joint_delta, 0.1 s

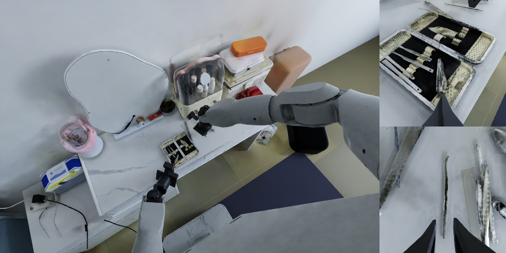R joints -46 -36 94 59 -85 -42 -11, 539 -255 22, 6 2 -100, 36 -93 0, 19. L joints -5 9 -28 -64 -6 -8 23, 442 -27 23, 54 -69 -49, -79 -62 0, 0. Torso joints -52. Base. Head -28 62. Camera 181 27 966, 40 -22 -89, -49 -87 0

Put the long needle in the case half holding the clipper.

R504501493499484500486501 B500500500
